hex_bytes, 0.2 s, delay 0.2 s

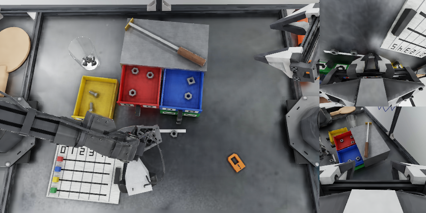R 220 423 267, -68 62 40, 50 -1 87, 76. L -85 674 110, -8 96 26, -97 -2 -22, 19. Camera 688, -1 96 29, 100 1 0

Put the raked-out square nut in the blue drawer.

8008008008008008000FE7006FD67680B7E47C1FFF
